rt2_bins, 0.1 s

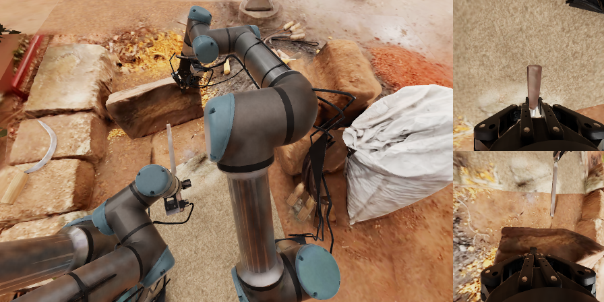R 723 95 193, -12 33 -94, -29 89 35, 1. L 295 137 101, 20 2 -98, -18 98 -2, 22. Camera 77 -4 831, 45 -9 -89, -10 -99 5

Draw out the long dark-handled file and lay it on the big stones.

0 128 128 128 128 128 128 254 126 132 130 128 126 127 255
